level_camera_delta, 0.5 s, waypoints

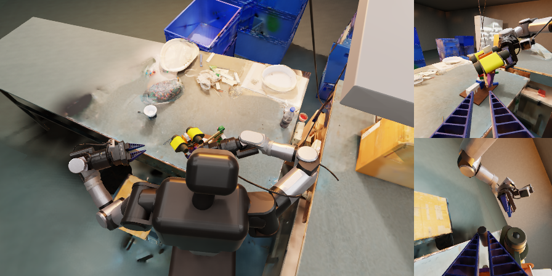R -71 971 431, -95 20 -26, -29 -87 40, 14. L -291 953 475, 95 -4 32, 32 -2 -95, 26. Camera 1221, 1 87 49, 100 -1 0

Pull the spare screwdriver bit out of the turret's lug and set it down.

R515498489502490500486 L500500500500500500501
